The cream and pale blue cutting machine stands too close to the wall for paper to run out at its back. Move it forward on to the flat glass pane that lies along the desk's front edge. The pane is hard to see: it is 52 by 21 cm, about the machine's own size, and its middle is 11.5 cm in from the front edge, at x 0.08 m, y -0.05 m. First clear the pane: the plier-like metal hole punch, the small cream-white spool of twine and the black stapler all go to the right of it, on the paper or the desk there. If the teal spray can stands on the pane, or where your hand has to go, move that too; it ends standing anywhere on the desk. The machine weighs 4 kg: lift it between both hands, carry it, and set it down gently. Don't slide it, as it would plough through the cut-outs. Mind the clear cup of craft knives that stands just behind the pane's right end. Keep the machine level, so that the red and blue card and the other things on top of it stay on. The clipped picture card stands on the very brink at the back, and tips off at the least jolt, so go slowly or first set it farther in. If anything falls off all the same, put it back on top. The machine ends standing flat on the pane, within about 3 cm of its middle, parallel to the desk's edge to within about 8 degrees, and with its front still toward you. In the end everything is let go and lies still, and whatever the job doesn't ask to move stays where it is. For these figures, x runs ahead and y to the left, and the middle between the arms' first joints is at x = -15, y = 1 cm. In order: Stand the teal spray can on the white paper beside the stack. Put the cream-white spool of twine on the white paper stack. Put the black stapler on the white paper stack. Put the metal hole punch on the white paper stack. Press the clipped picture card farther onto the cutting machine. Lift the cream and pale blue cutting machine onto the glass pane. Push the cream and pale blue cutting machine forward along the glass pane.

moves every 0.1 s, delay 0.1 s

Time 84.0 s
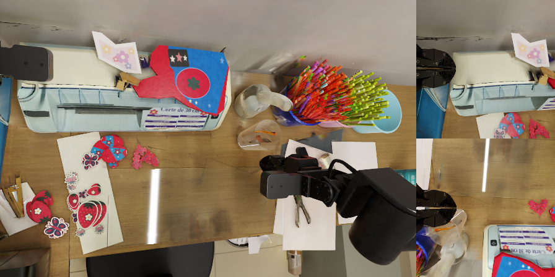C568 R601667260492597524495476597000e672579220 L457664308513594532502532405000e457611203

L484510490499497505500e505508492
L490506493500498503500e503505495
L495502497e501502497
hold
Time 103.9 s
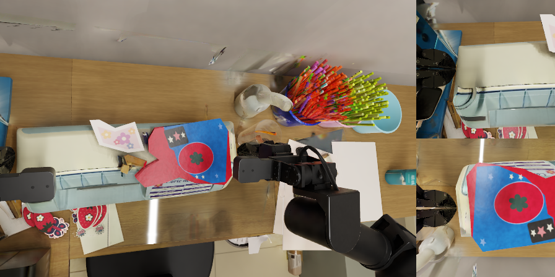C568 R588675269489596526495474596000e654616200 L454677263503595532505532405000e461620157

R498512497498498499500 L500509493
R498510496 L500507494
R498509497 L499506494500499499500
R498510497 L499506495
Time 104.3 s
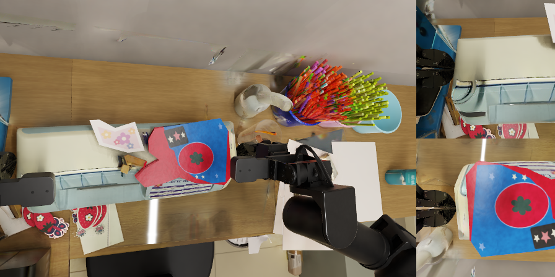C568 R588678269489596525493474596000e654617200 L454679261504595531505531405000e462620155

R498510496498498500500 L500507495
R498507496 L500505496
R498507496 L500504496
R498508496 L500504496
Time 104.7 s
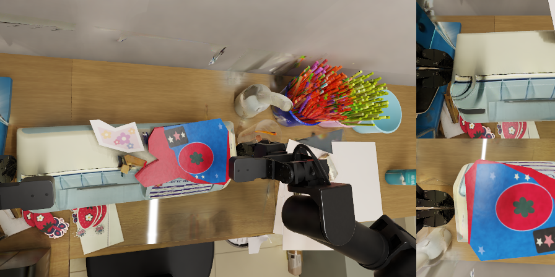C568 R589680270489596524492475596000e653617200 L454681259504595531506531405000e462620154

R497507496 L500504497
R497505496 L499502499
R498503496
R498503496
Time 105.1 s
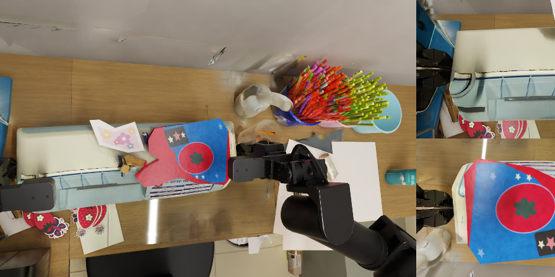C568 R589681269489596524491475596000e653618199 L454682258504595531506531405000e463620153

R497503496
R498503496
R498503497
R498503496
R498502496
R498502497
R498502497
R498502497
R498502497
R498502497
R498502497
R498502497e492508490
R498502497e484516480
R498502497e483516478
R498502497
R498502497
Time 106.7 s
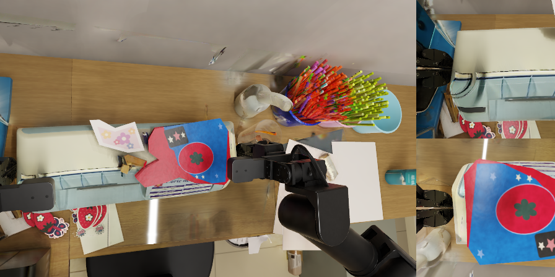C568 R589681269490596524491475596000e649622193 L454682258504595531506531405000e463620153

R498502497
R498502497
R498502497
R498502497
R498502497
R498502497
R498502497
R498502497
R498502497
R498502497
R498502497
R498502497
R498503496499499499500 L501500499
R498504495 L502500499
R498505495 L504500499500500499500
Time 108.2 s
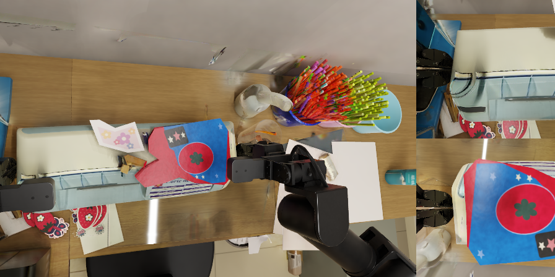C568 R589681269490596524491475596000e648622192 L454682258504595531506531405000e463620153

R498505494498500499500 L506500499
R498505495 L506500499
R498503496 L505500499
R498502497 L503500499
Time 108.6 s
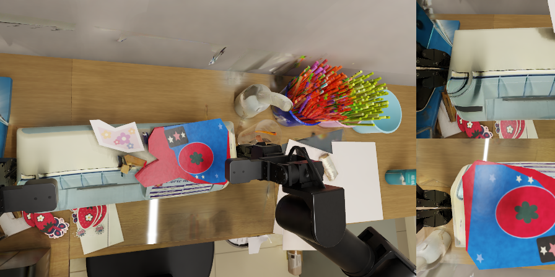C568 R589682269491597524491476597000e648622192 L455682258505595532507531405000e464620153

R498501497 L502500499
R498501497
R498501497
R498501497
R498501497
R498501497
R498501497
R498501497
R498501497
R498501497
R498501497
R498501497
R496501497 L502500500
R494501497 L504500500
R494501497 L504501500500500499500
